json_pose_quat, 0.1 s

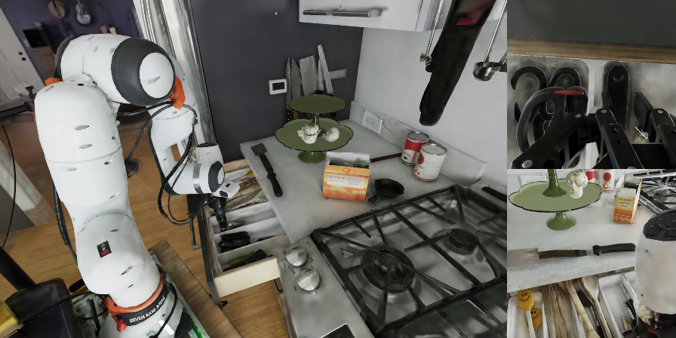R 319 144 -120, -10 -10 -99, 39 91 -13, 29. Camera 28 -482 592, 50 66 -56, 75 -65 -10
{"arm": {"position": [0.319, 0.144, -0.120], "rotation": [0.038, -0.200, -0.977, 0.058], "gripper": 0.029}}

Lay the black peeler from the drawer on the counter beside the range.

{"arm": {"position": [0.321, 0.142, -0.130], "rotation": [0.040, -0.201, -0.977, 0.061]}}
